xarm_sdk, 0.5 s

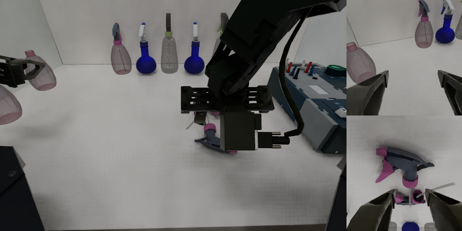R 180 -95 72, 45 -2 -89, 2 100 -1, 41. L 309 359 150, 95 -20 -23, -22 -97 -7, 67. Camera -116 -8 310, 80 1 -60, 1 -100 -1
right.set_servo_cartesian([180.5, -94.6, 71.7, -179.4, 26.8, 179.1])
right.set_gripper_position(505)
left.set_servo_cartesian([309.4, 359.1, 150.4, -163.2, -76.3, -29.2])
left.set_gripper_position(836)

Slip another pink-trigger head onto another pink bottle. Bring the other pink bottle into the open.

right.set_servo_cartesian([180.5, -94.7, 71.7, -179.5, 26.9, 179.1])
right.set_gripper_position(521)
left.set_servo_cartesian([255.1, 417.3, 135.8, -193.6, -79.9, 10.5])
left.set_gripper_position(850)
